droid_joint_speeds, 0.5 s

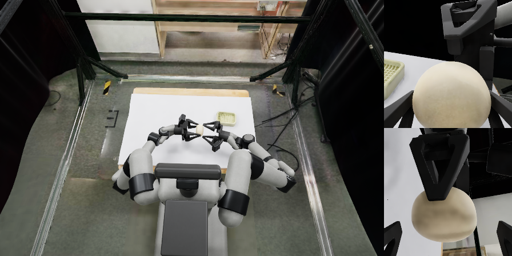R joints -7 55 -33 -105 -47 -46 9, 388 -58 138, 30 95 -10, 30 1 96, 89. L joints 4 33 -21 -108 26 3 -66, 396 -26 129, 0 -100 -1, -98 -1 18, 65. Camera -193 -22 1206, 49 3 -87, 4 -100 -1

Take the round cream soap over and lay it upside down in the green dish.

[0.08, -0.18, 0.09, 0.01, -0.04, -0.02, -0.14, 0.47, 0.00, 0.00, 0.00, 0.00, 0.00, 0.00, 0.00, 0.74]
